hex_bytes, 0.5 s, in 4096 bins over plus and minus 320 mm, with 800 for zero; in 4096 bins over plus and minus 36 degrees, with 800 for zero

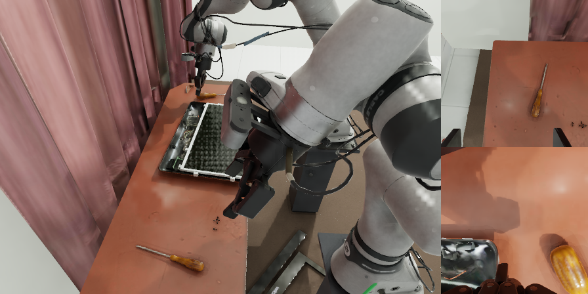R -104 746 1220, -20 92 -34, 21 38 90, 0. L 15 398 323, -50 87 0, 6 3 100, 89. Camera 811, 0 67 75, 100 0 0

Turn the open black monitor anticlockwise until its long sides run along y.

7F081A8C87F6804818FFB800800800800800800000
